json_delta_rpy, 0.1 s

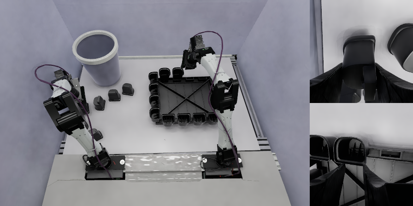R 552 -144 141, 54 27 -80, 3 -95 -30, 29. L 331 486 70, 24 6 -97, 25 -97 0, 48. Camera -169 45 960, 49 0 -87, -2 -100 -1

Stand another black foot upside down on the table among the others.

{"right": {"position": {"x": 0.0, "y": -0.3, "z": -0.9}, "rotation": {"roll": 0.1, "pitch": 0.0, "yaw": 0.0}}, "left": {"position": {"x": -0.2, "y": -0.4, "z": -0.2}, "grip": 0.06}}
